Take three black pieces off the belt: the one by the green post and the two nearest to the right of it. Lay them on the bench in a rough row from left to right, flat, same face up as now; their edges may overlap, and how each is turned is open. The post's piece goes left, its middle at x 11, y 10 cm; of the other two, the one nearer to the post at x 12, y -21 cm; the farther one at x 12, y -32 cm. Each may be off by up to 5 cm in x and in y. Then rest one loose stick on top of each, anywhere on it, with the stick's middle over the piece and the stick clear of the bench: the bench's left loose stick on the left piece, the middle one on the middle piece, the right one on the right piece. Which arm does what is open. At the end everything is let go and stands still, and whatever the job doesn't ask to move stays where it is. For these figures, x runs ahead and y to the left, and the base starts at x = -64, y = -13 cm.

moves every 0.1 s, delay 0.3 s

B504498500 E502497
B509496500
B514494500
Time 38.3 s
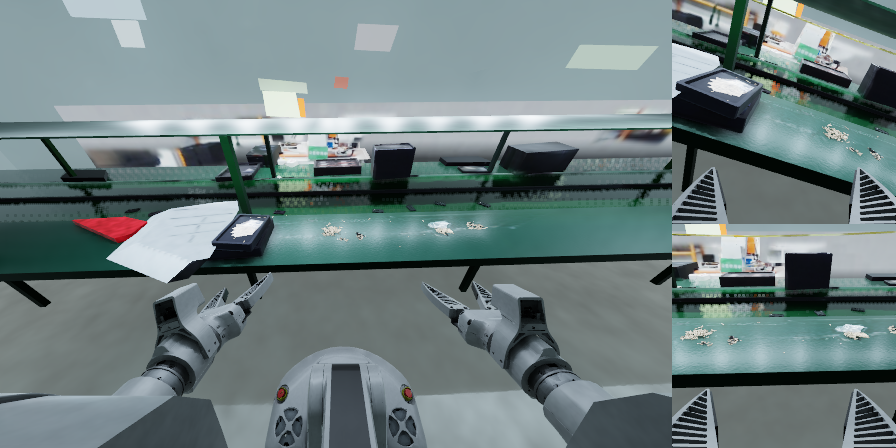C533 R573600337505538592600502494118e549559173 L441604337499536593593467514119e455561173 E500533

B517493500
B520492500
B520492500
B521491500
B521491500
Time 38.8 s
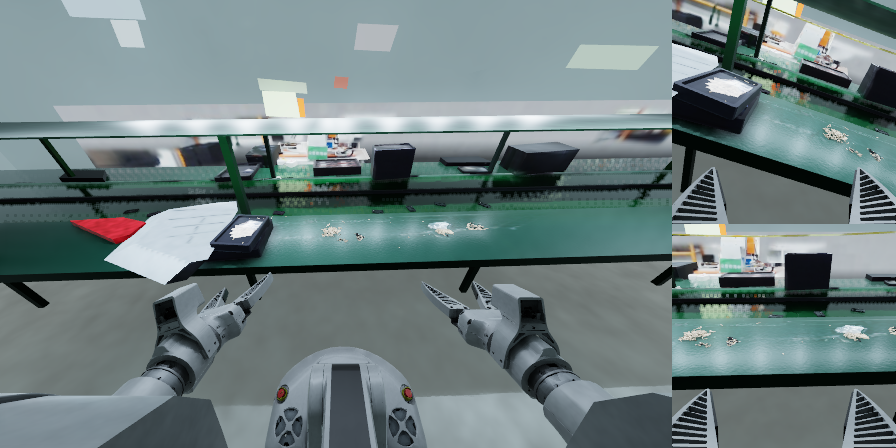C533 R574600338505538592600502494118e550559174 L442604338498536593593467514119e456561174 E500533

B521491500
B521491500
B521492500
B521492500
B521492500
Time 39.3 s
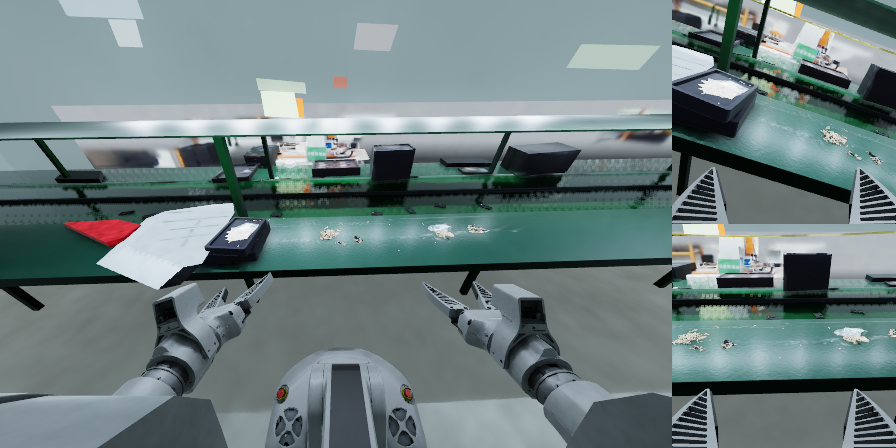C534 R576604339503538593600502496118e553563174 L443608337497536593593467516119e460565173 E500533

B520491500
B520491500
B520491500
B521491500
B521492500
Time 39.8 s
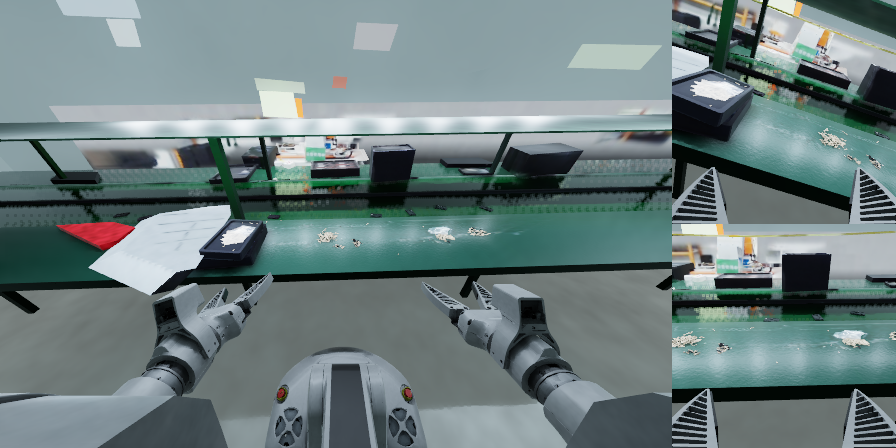C533 R574604338504538593600502495118e550563174 L441608338498536593593467515119e456564174 E500533

B521492500
B521492500
B521491500
B521491500
B521491500
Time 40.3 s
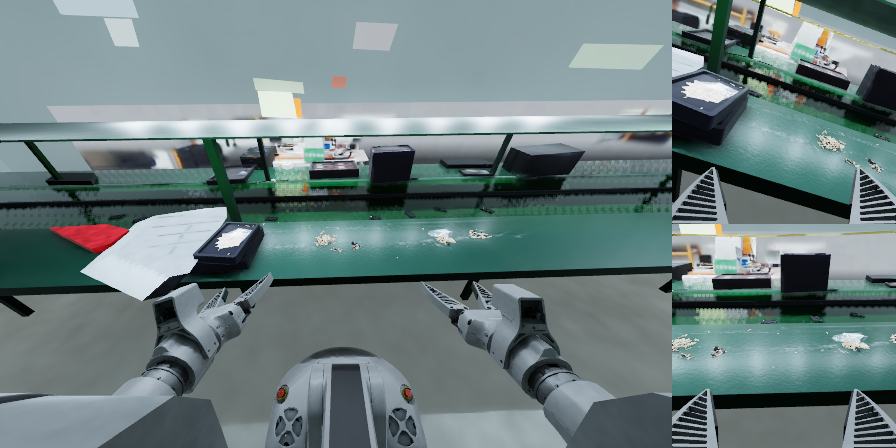C533 R572602335504538593600502495118e548561170 L439606334498536593593467515119e454563170 E500533

B521491500
B521491500
B521492500
B520492500
B520492500
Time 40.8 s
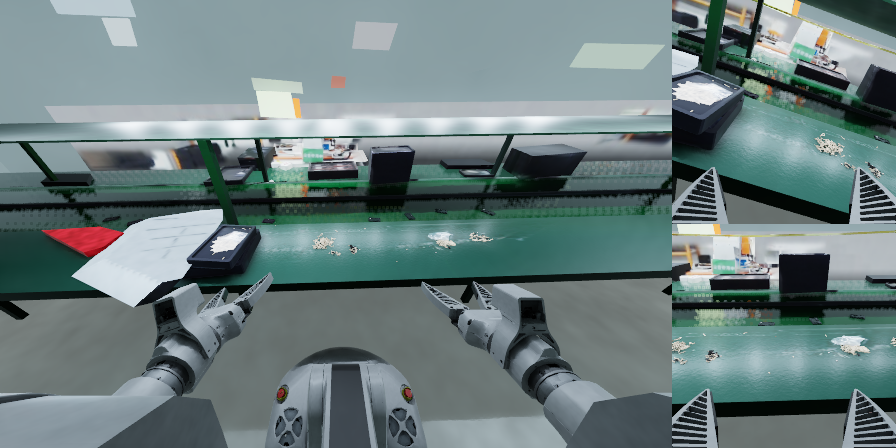C534 R576607339504538593600502495118e553566175 L443611338497536593593467515119e459568174 E500533

B520491500
B521491500
B521491500
B521491500
B521492500
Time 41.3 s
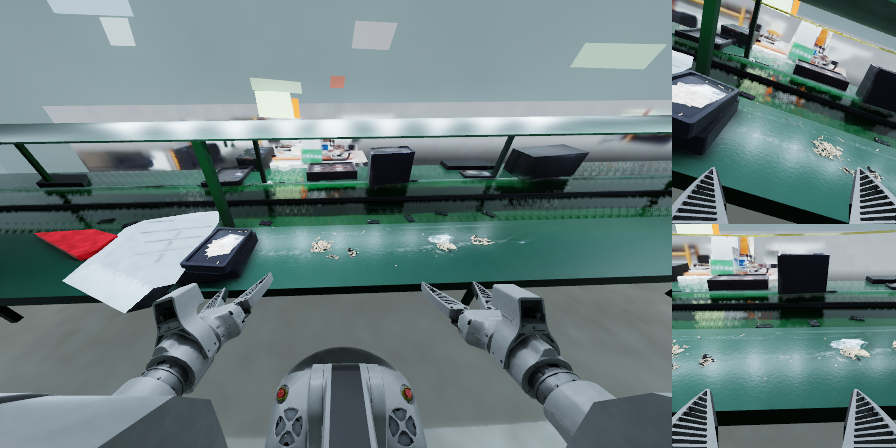C533 R573600338504538593600502495118e550560174 L441604337498536593593467515119e456561173 E500533

B521492500
B521492500
B521491500
B521491500
B521491500
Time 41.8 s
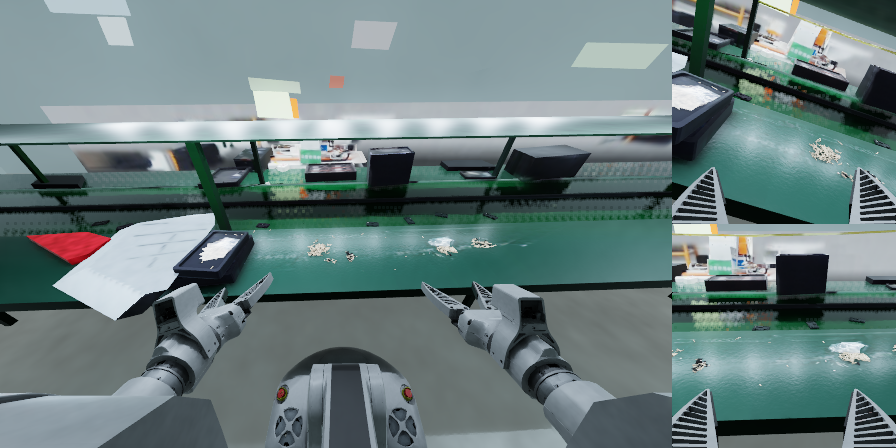C534 R572603336505538592600502494118e547562171 L439607336498536593593467514119e454564172 E500533

B521491500
B520492500
B520492500
B520492500
B521491500
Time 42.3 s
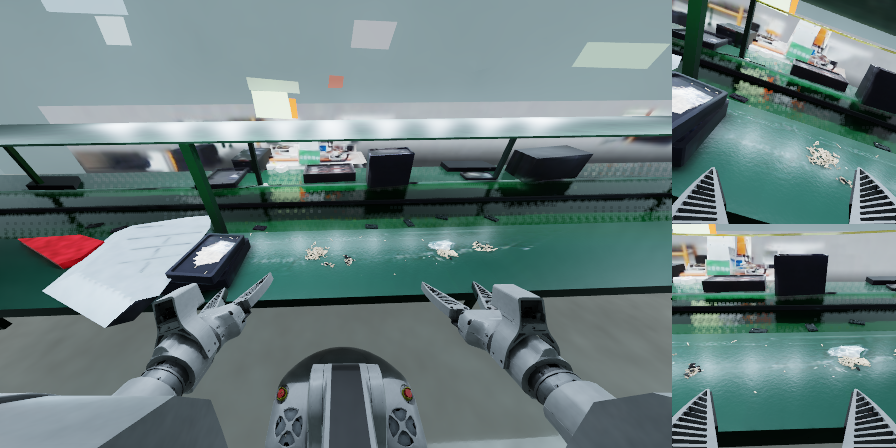C533 R576602336505538592600502494118e551561172 L443606336499536593594467514119e457563172 E500533

B521491500
B521491500
B521491500
B521491500
B521492500
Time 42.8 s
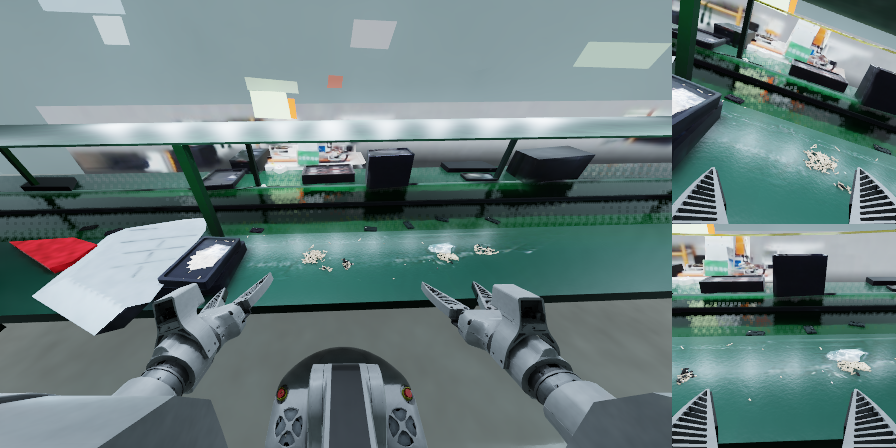C533 R576602335504538593600502495118e552561170 L443606335498536593593467515119e458563171 E500533

B521492500
B521492500
B521491500
B521491500
B520491500
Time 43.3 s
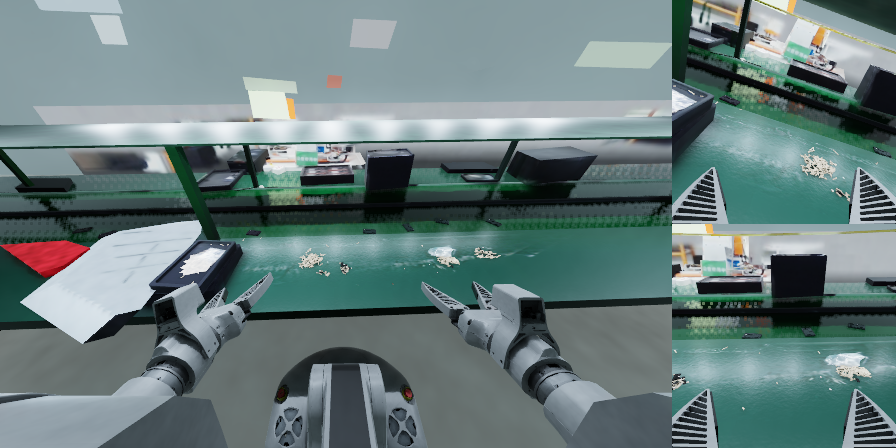C533 R573601338504538593600502495118e550560173 L441605336498536593593467515119e456562172 E500533

B520491500
B520492500
B521492500
B521492500
B521491500
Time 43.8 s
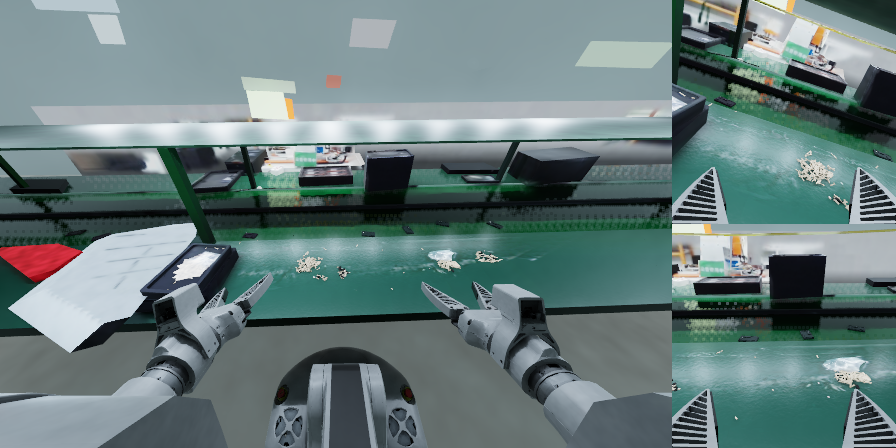C533 R575602340503538593600502496118e553561175 L442606338497536593593467516119e459563174 E500533

B521491500
B521491500
B521491500
B521491500
B521492500
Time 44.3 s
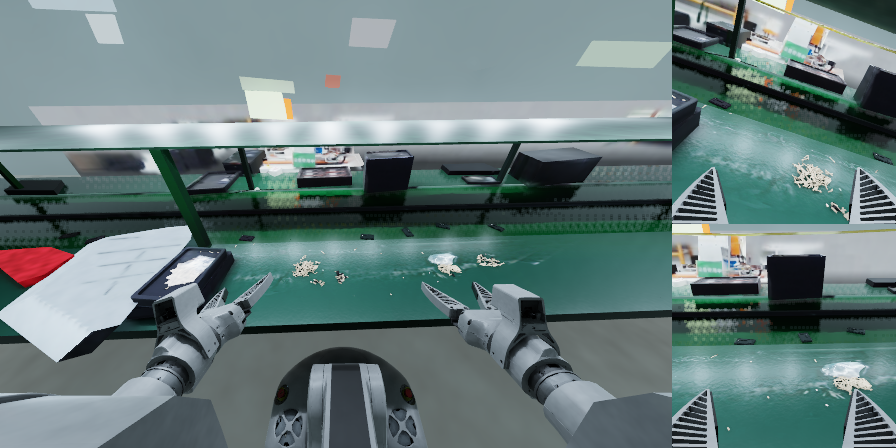C533 R574601338505538592600502494118e549561174 L442605339499536593594467514119e455562175 E500533

B521492500
B521492500
B521491500
B520491500
B520491500
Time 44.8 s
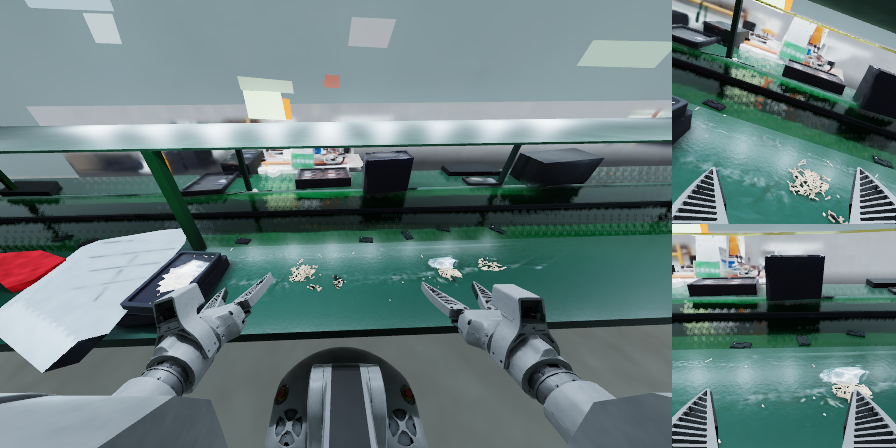C533 R575601339504538593600502495118e552560174 L442605338497536593593467515119e458562174 E500533

B520491500
B521492500
B521492500
B521492500
B521491500
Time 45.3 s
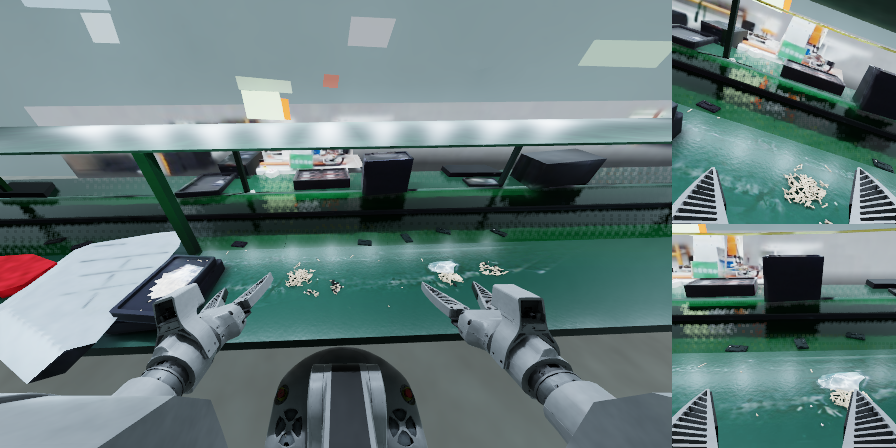C533 R574601337505538592600502494118e549561173 L441605337499536593593467514119e455562173 E500533

B521491500
B521491500
B521491500
B521491500
B521492500
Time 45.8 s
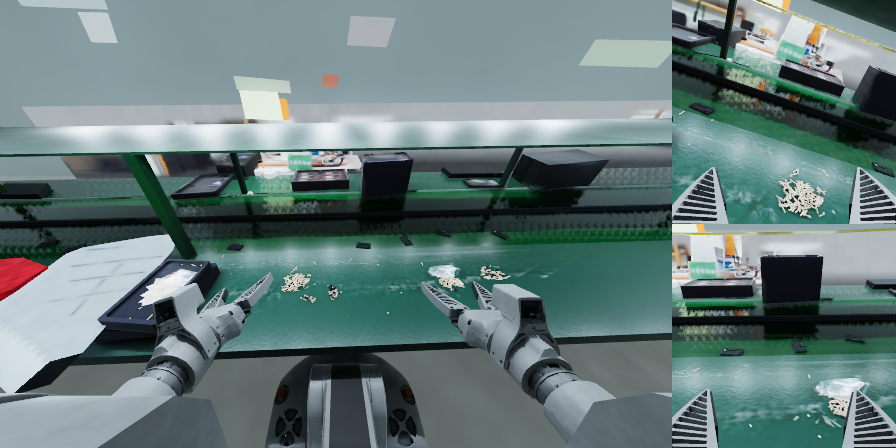C533 R571601335504538593600502495118e548560170 L438605334498536593593467515119e454562170 E500533

B521492500
B520492500
B520491500
B520491500
B521491500
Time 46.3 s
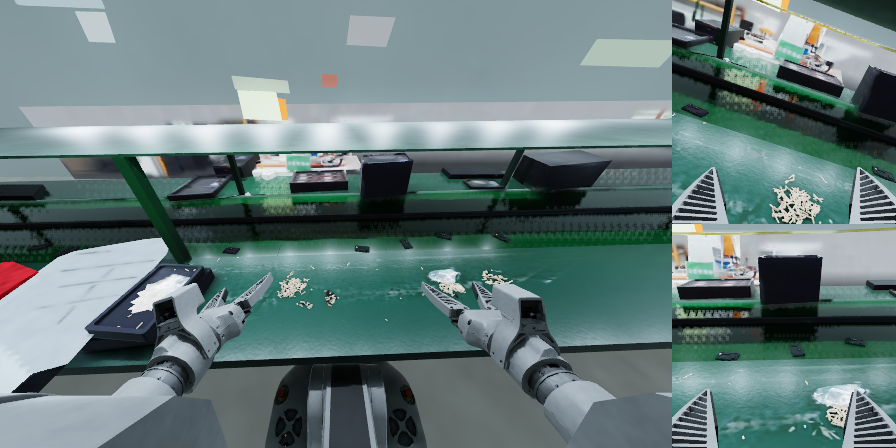C533 R576601338504538593600502495118e553561173 L443605337497536593593467515119e459562173 E500533

B521491500
B521492500
B521492500
B521492500
B516493500
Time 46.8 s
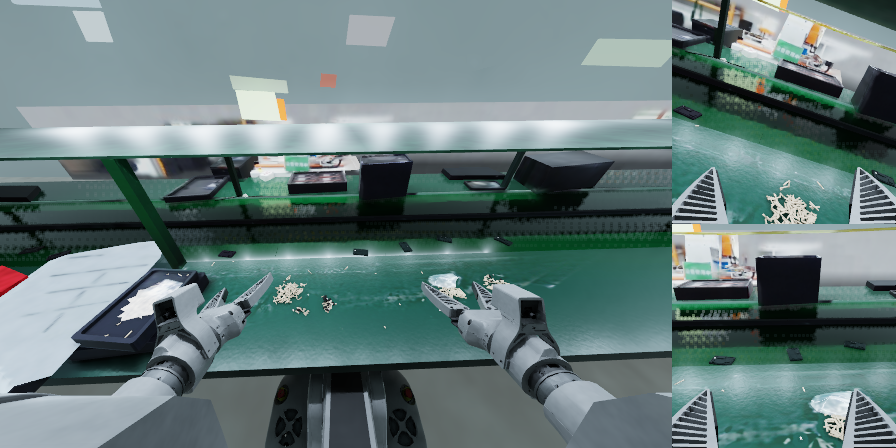C534 R571604337505538592600502494118e545563173 L438608338499536593594467514119e452565174 E500533

B511495500
B507497500
hold
hold
hold
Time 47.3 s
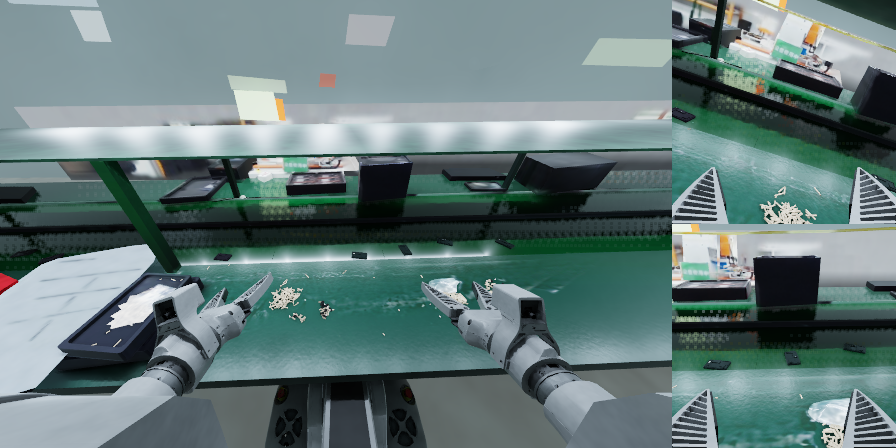C533 R580604337504538593600502495118e556564172 L447608336498536593593467514119e462565172 E500533

hold
R497502505499500500491
R494503510499500500491
R482507530498498499488
R471513547496497499492
R464517561495497499488
R462522568495497499492
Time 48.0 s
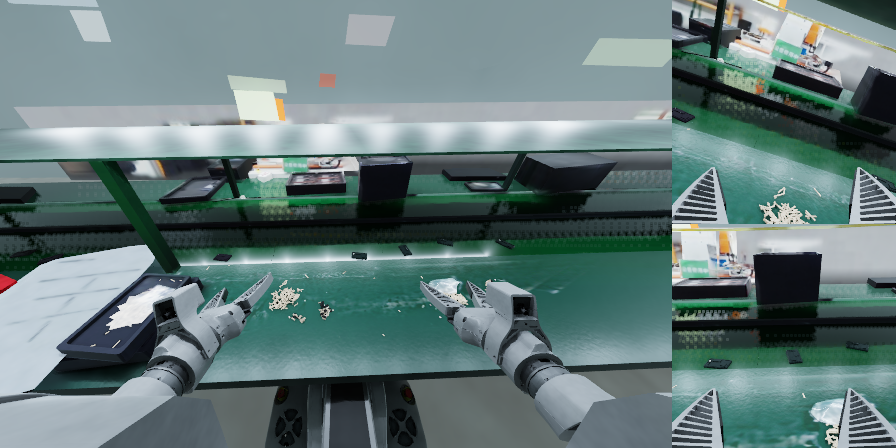C532 R573600340504539592600502495109e551561175 L441603338498536593593467515119e457560174 E500533

R461524572496497499488
R462525571496497499492
R462527570495497499500
R462527570495497499500
R462521570495497499500
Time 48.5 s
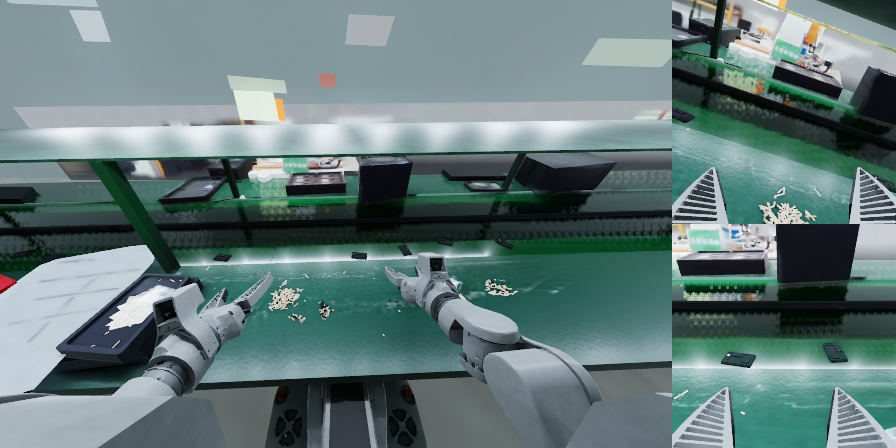C532 R554614367499549587600502500088e552593209 L441603338498536593593467515119e457560174 E500533

R462515569495497499500
R469512556496498499500
R476512543497499499500
R488514524
R496515511
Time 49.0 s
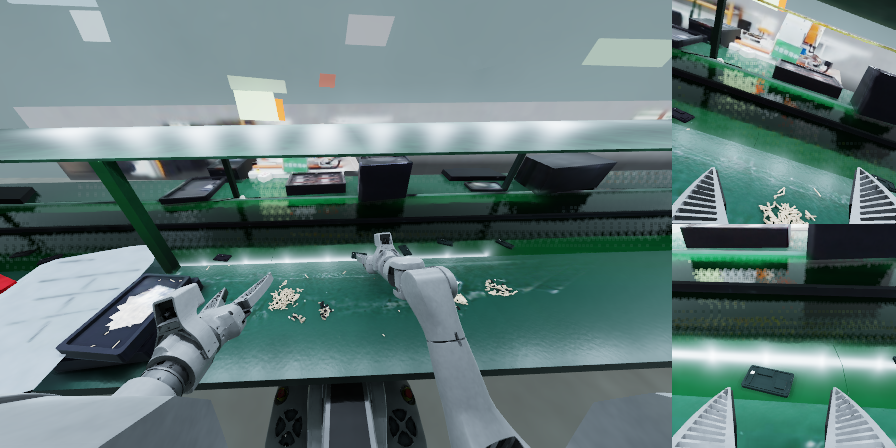C532 R533629400495558581600501506084e544599249 L441603338498536593593467515119e457560174 E500533

R500511503e507502500
R501506501e508503501
R501502501
hold
hold
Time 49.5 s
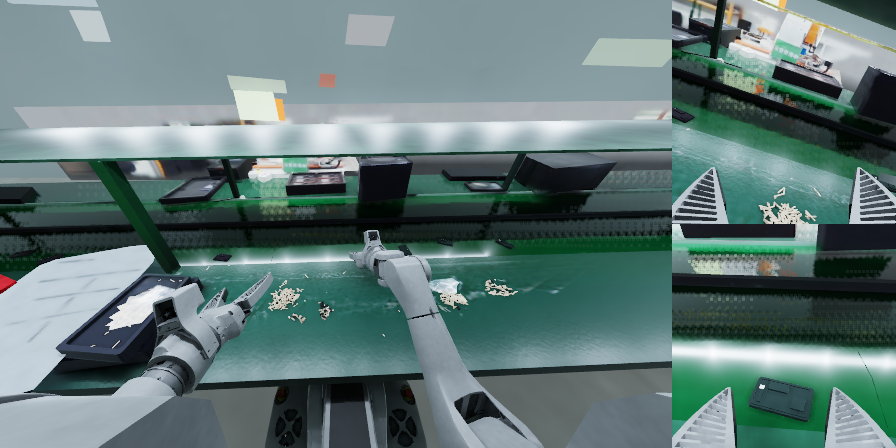C532 R527637411495560580600501507084e541597259 L441603338498536593593467515119e457560174 E500533

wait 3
R499500502500502500500
R498500503500505500500
R496499506500509500500
R496498509500513500500
R495499506500508501500
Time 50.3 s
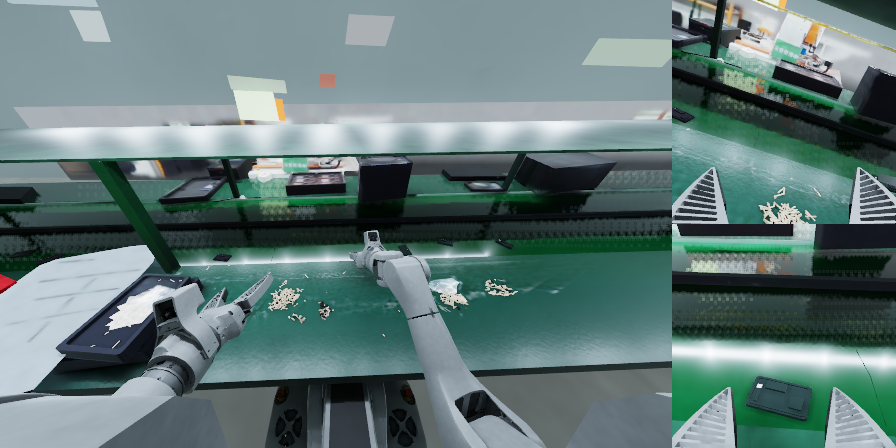C532 R527637411496560580600500505084e541597259 L441603338498536593593467515119e457560174 E500533

R495500503e502501503
R501502501e512505502
R503503501
R502502501
hold
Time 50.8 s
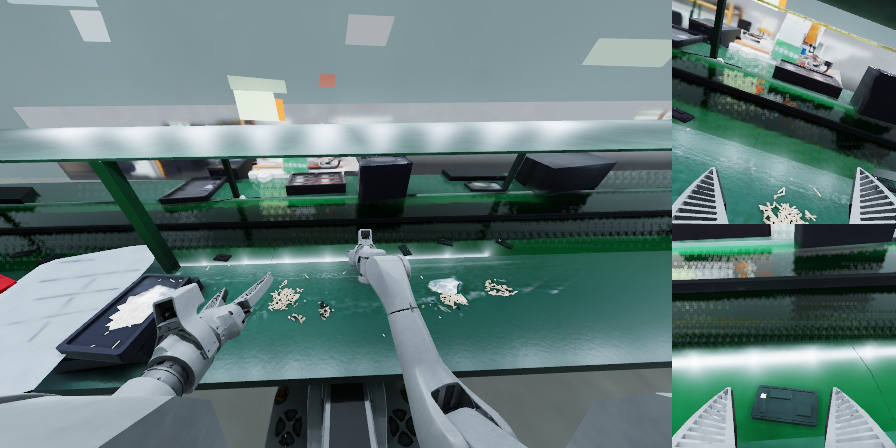C532 R526637413505560579600501492084e533594261 L441603338498536593593467515119e457560174 E500533

hold
hold
R500504503
R500507506500501500500
R501509507
R501509508e509502507
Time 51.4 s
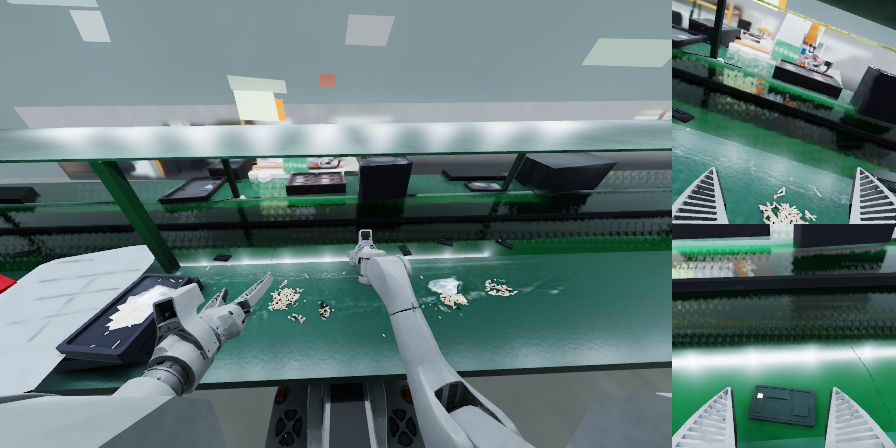C532 R527638414506560580600500492084e535595261 L441603338498536593593467515119e457560174 E500533

R502508505e511504505
R504506503
R502504501500500499492
R500503500500500500492
R500501500500500500484
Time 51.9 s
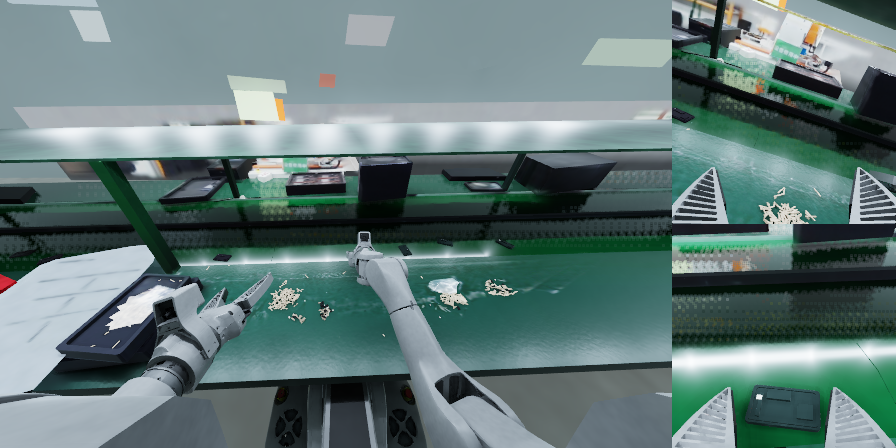C532 R526642417506560579600501492084e537595264 L441603338498536593593467515119e457560174 E500533

R500501499500500500488e508503501
R500501499500500500478e509503501
R502501500500500500484
R501495500500500500482
R501491499500500500486
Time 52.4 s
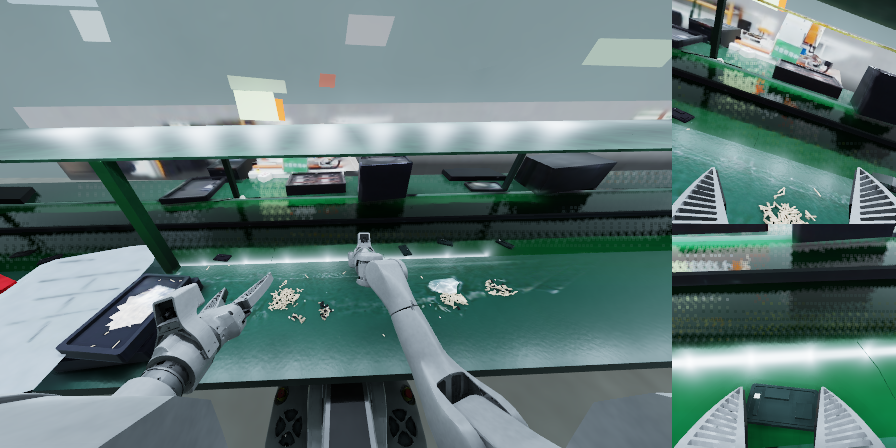C532 R526643417507560580600501491063e539595264 L441603338498536593593467515119e457560174 E500533

R500487499
R500483499
R500489500
R500496500e505501504
Re505501503
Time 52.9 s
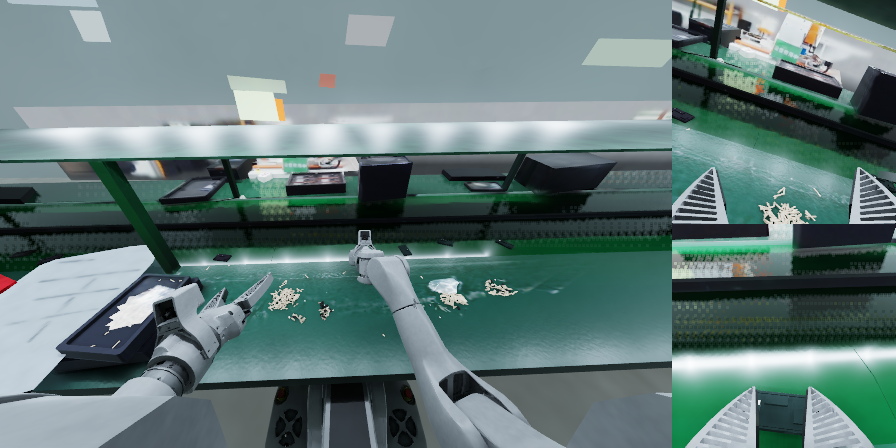C532 R527639417506560580600500492042e540596264 L441603338498536593593467515119e457560174 E500533

hold
hold
hold
R501499498500502499515
R501500496500504500515
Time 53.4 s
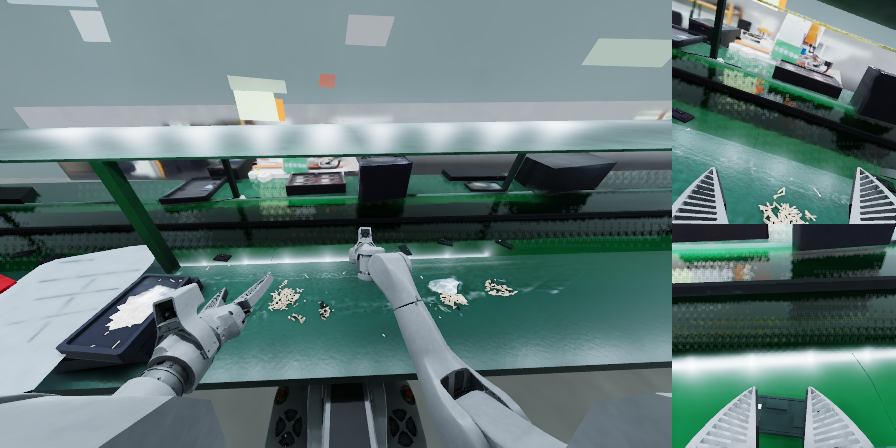C532 R527637417506560580600501492042e540596265 L441603338498536593593467515119e457560174 E500533

R501500494500506500522
R503502491499508500516
R500504492499506500522
R499505496500503500516e504502499
R500505498500501500508e510504501
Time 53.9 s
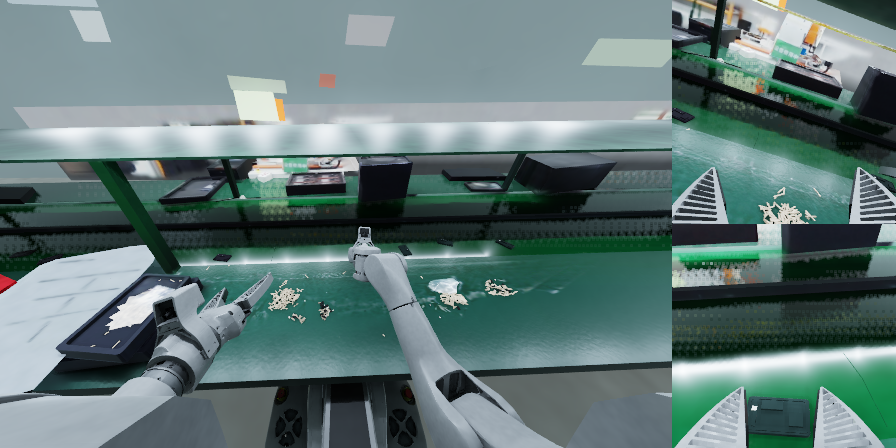C532 R528636415512560579599500485065e538595264 L441603338498536593593467515119e457560174 E500533

R504504500
R502502500
hold
hold
R499502500
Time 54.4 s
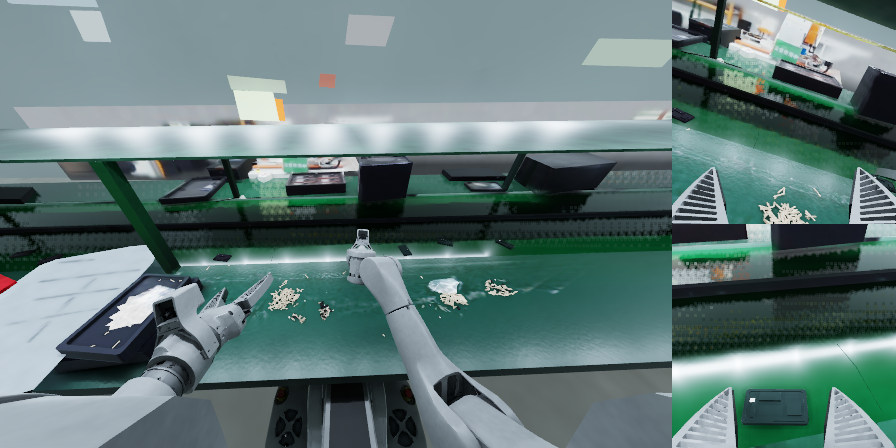C532 R528637414515560579598500481083e537595263 L441603338498536593593467515119e457560174 E500533

hold
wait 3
R498504503
R496508507
R496510508
R497510508
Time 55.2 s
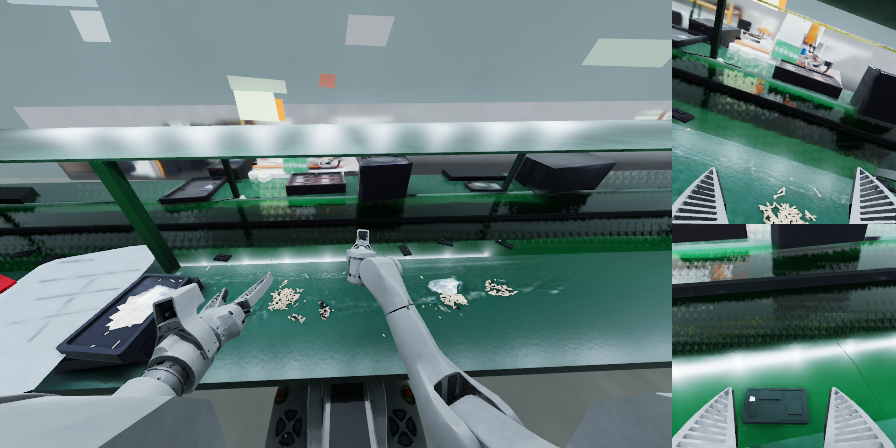C532 R528638414515560579598500481083e537595263 L441603338498536593593467515119e457560174 E500533

R499508505
R500506503e507502504
R501504501500500499494e508502503
R503503501500500499494
hold
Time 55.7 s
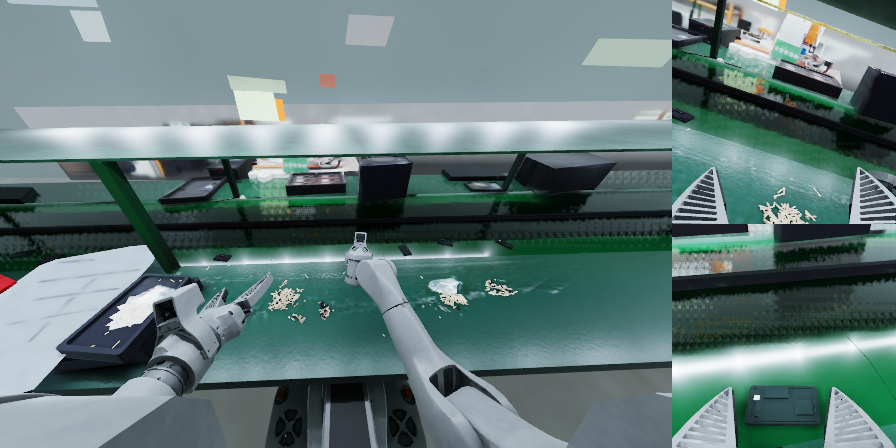C532 R526643416515560578598501481083e537594266 L441603338498536593593467515119e457560174 E500533

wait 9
R500501500
R500502500
hold
hold
hold
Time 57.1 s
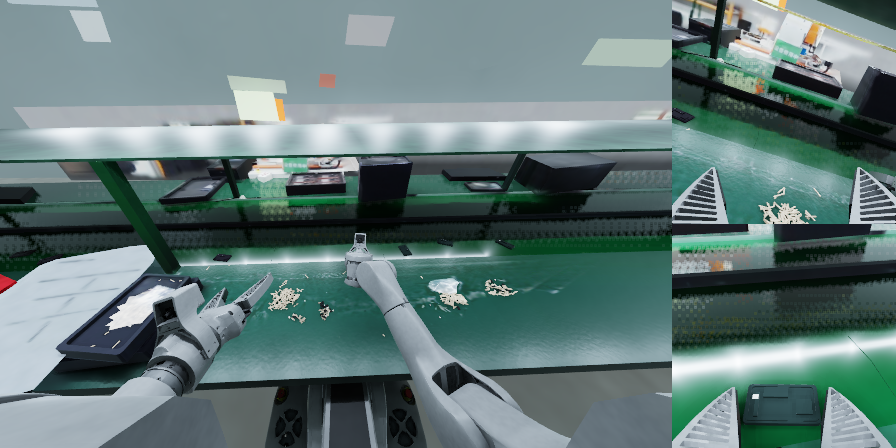C532 R527644417515560579598500481077e539595266 L441603338498536593593467515119e457560174 E500533

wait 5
R501501500500500500488
R501500500500500500488
R501500499499500500479
R500500499499500500485
R500500499500500500481
R501499499500500500481
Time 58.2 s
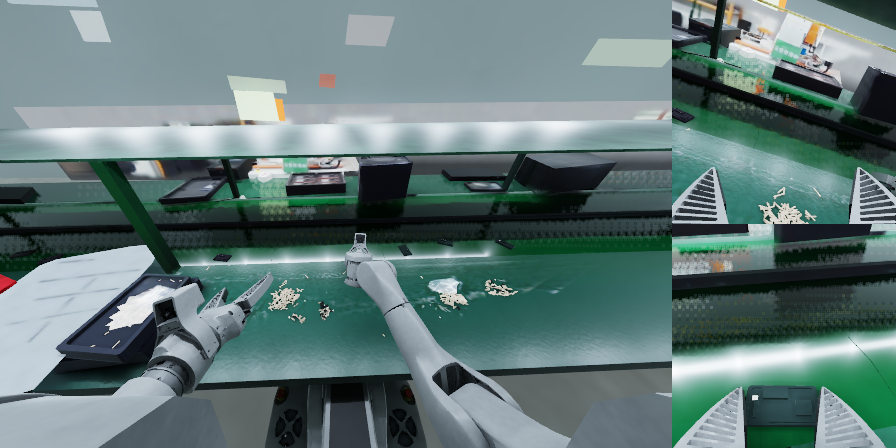C532 R527644417515560579598500481065e539595266 L441603338498536593593467515119e457560174 E500533

R501493500500500500481
R501489500
R501485500
R500482500
R500488501
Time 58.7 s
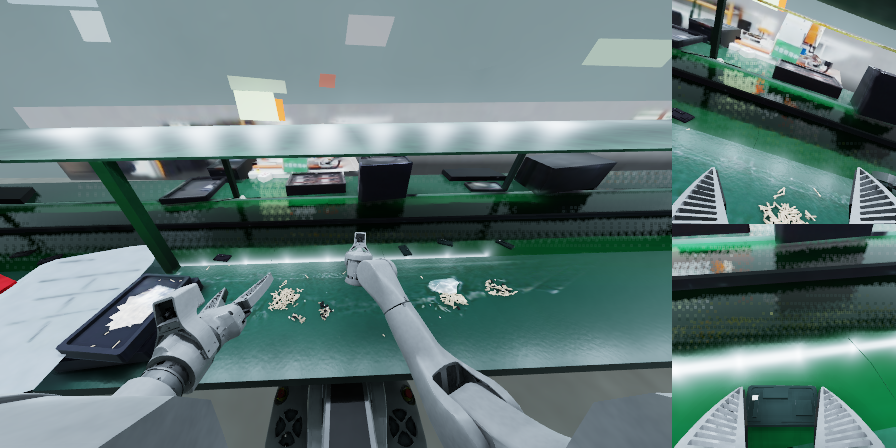C532 R527642417515560579598500482064e539595266 L441603338498536593593467515119e457560174 E500533

R501495501
R501499501
hold
R501498501
hold
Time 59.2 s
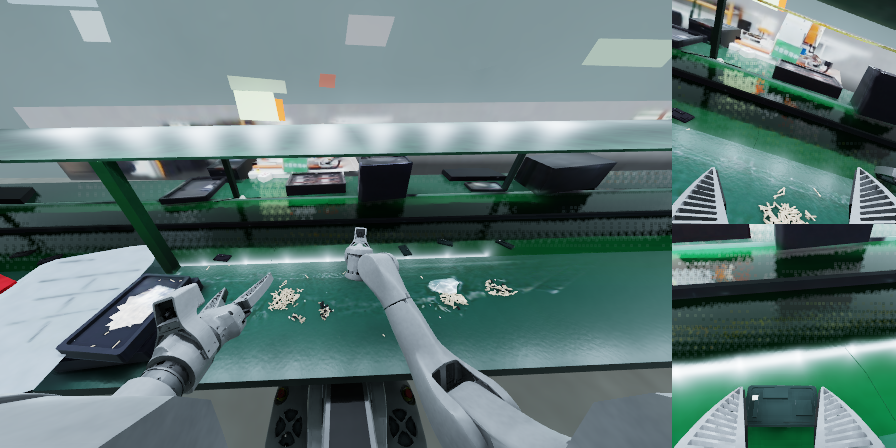C532 R526637417515560579598500481064e539595266 L441603338498536593593467515119e457560174 E500533

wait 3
R497498495500499500490
R493496491500497500490
R478494471500490500490
R465491454499485500490
R459496440499482499490
R456499435499480499490
R456506433499479499490
R457510435499480499490
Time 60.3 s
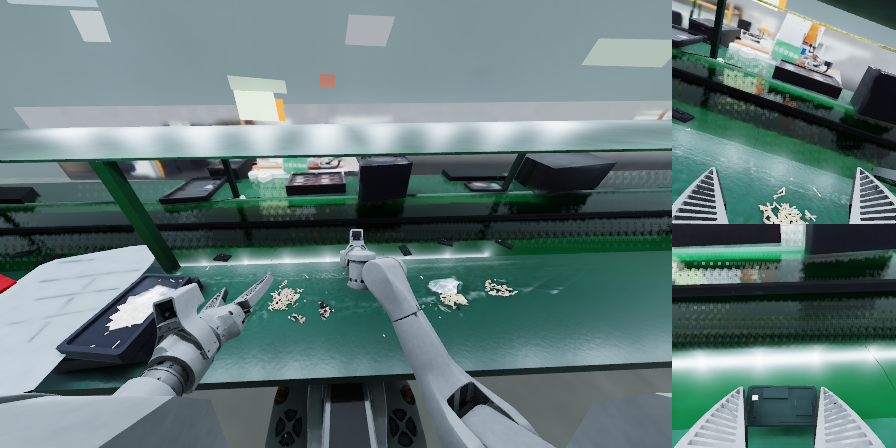C532 R515632405502559581600501497064e543598258 L441603338498536593593467515119e457560174 E500533

R467517447499484499490
R476520460499488500490
R488519479500494500490
R496517491
R501513498
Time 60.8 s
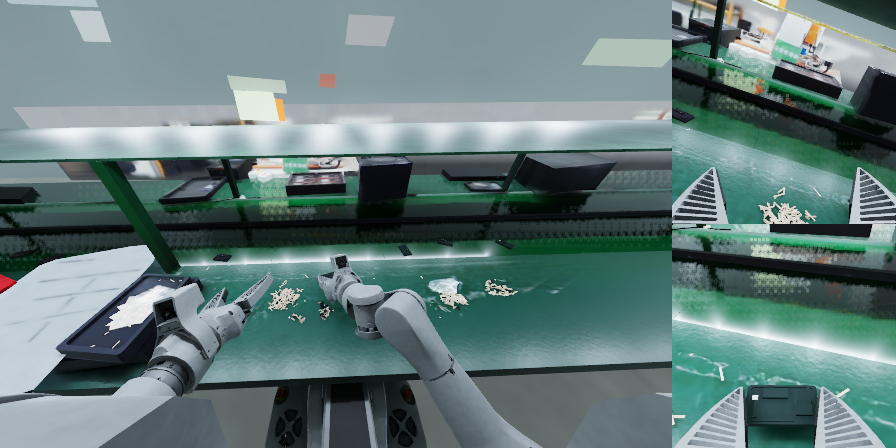C532 R493635377477560577596500529064e556602242 L441603338498536593593467515119e457560174 E500533

R501508499
R501505499500500499516
R500503499500500499516
R501503499500500500513
R501502499
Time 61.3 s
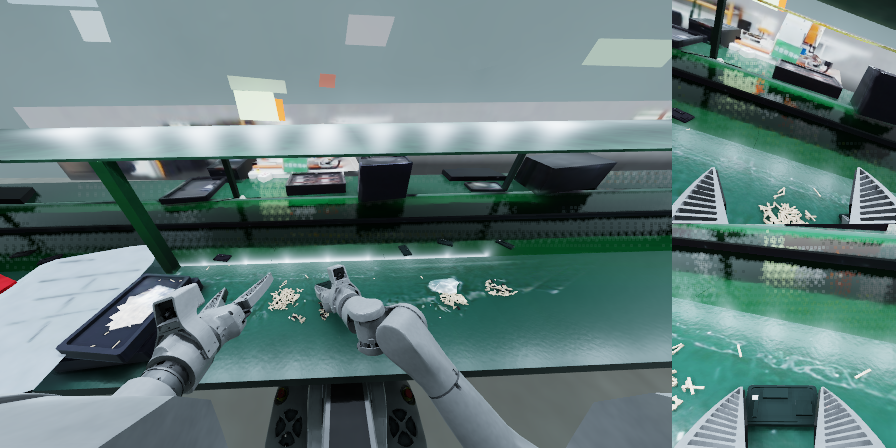C532 R490640373474560576595501532064e561602239 L441603338498536593593467515119e457560174 E500533

R501502499
hold
hold
hold
hold
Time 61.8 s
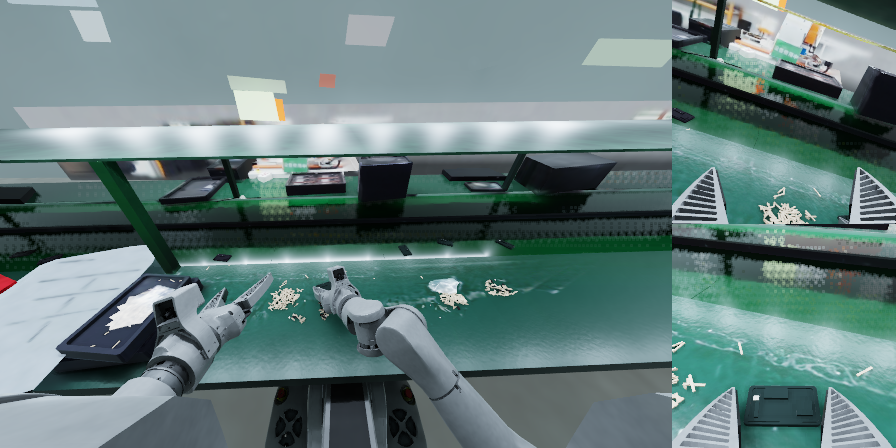C532 R490640373474560576595501533077e561602239 L441603338498536593593467515119e456560174 E500533

R500496501 L497501504499500500492
R501492501 L494501507499501501492
R512483507 L483501520497503502488e470539524
R521476513499501500500 L474503531495504503492e455559544
R537479523498503499494 L471504543495506505488
R550485530498504500494 L467508547495507505492
R556492534498503500491 L464512549494507505488
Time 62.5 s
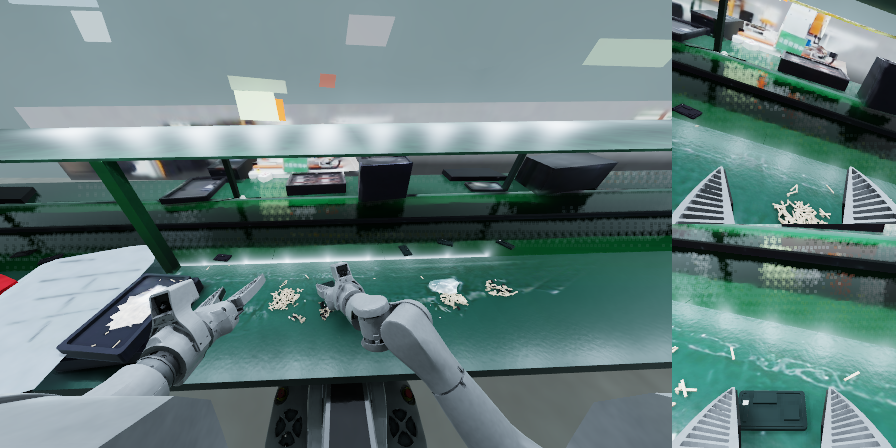C532 R494637374475560576595500532077e562602240 L435606341498541591594470515104e449569181 E500533

R558497534498503499495 L464515549494507505492
R561499535498504499492 L462517549494507505500e433501560
R560498535497504499495 L461520546493506505500e433486552
R560498535497504499495e531490534 L456521544492505507500
R560497536498504499500e535487533 L457520545493506507500
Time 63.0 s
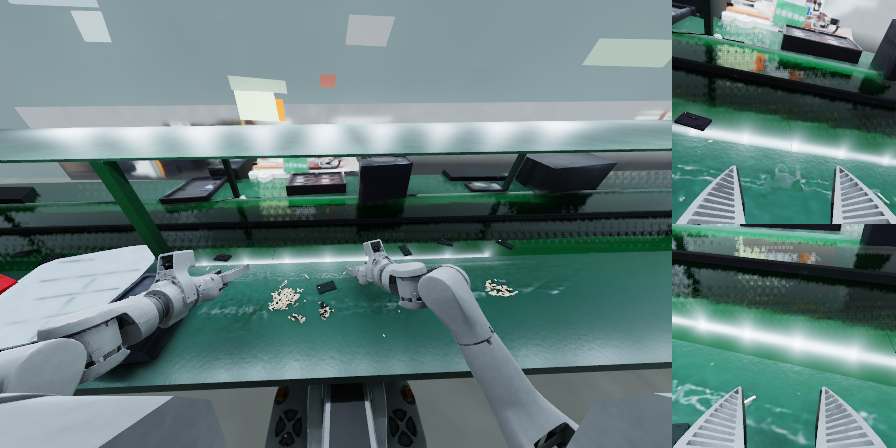C532 R520632389480563575597500525066e566602251 L418614359503551586597479509085e426591211 E500533

R565495539499504498500 L455519546493506507500
R563495539498504499500 L452520545493505507500
R563495538498505500500 L451516545493505507500e462453553
R563494538499505500500 L450513545493504507500e468450557
R550501531499503499500 L449496546494504506500
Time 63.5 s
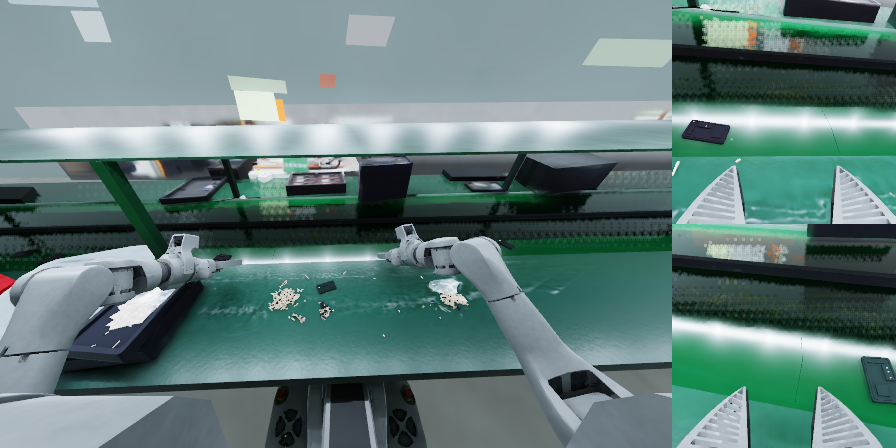C532 R555633408487567573599500517059e581596267 L398629382508565576599489499085e396578239 E500533

R539508525499503499500e519484516 L449481547495504506500
R521512514 L453483541497503506500
R510510507 L462490535499501504500
R500507502 L479506521
R500504501 L491513513
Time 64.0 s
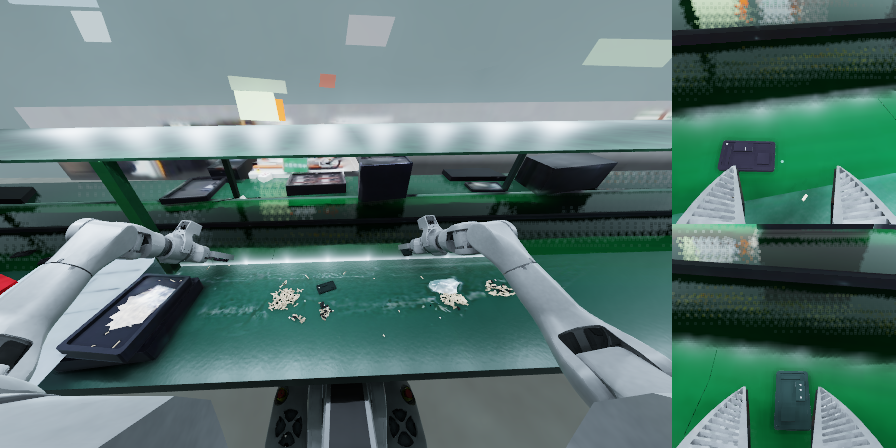C532 R579636422493570571599499511059e591589278 L378637401509576564599498489085e385557267 E500533

R499502500 L499515504
L499507501
L498501501
hold
hold
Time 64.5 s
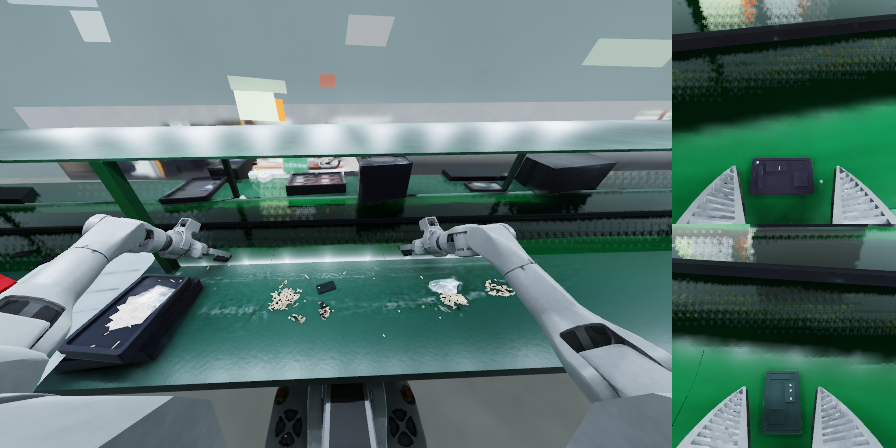C532 R581638423493569572599500510059e592588278 L371641408508577564599500489085e387553277 E500533

hold
R499504504 L499503504
R499507508 L499506509
R499508511 L500508510
R499507511 L500509510
R499506507 L500509506
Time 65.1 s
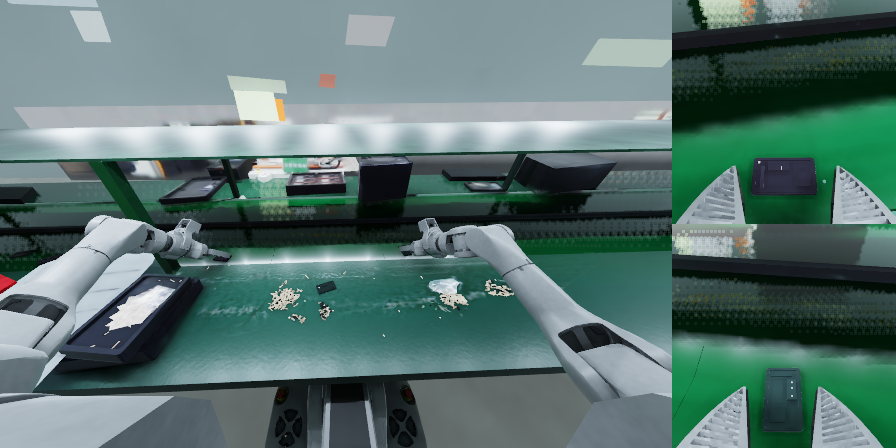C532 R580640423493570571599499511059e592588279 L371643409507577563599500489085e387553279 E500533

R500504504 L500508503
R500502502501500500492 L500505502500500501492
R500501501501500500492 L500503501500500501492
R499501500500500500484 L499500501500500500485
R499500500500500500488 L499500500500500500489
